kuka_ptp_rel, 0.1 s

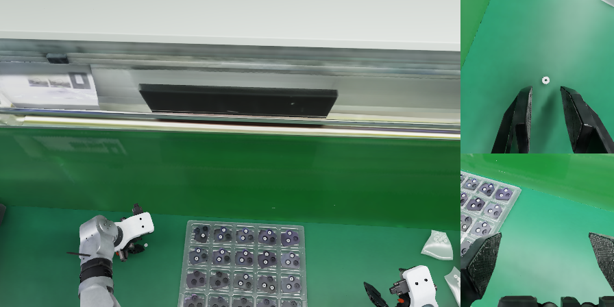R joints -3 -44 -48 -38 -3 81 84, 229 -273 156, 72 35 -60, 38 -92 -8, 82. L joints -63 62 -61 55 -22 1 -73, 322 275 28, 15 -35 -93, -91 -42 1, 25. Camera 28 36 1013, 50 3 -87, 4 -100 -1

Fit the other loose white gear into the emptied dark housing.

L: PTP_REL {A1 0.08, A2 -1.38, A3 -0.04, A4 2.18, A5 0.27, A6 -1.17, A7 0.15}
L: GRIP(15.6)
